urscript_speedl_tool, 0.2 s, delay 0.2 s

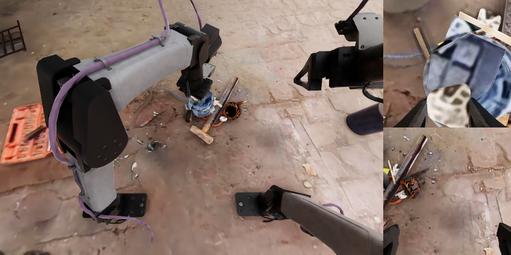R 294 253 225, 0 88 48, 100 -1 2, 90. L 16 444 317, 9 98 17, 87 0 -49, 35. Camera 554, 0 92 38, 100 0 0

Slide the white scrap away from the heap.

speedl(in_tool([0.000, 0.000, 0.000, 0.00, 0.00, 0.00]), a=5) # right
rq_move(0) # right
speedl(in_tool([-0.056, -0.127, -0.006, 0.04, 0.01, -0.20]), a=5) # left
rq_move(255) # left
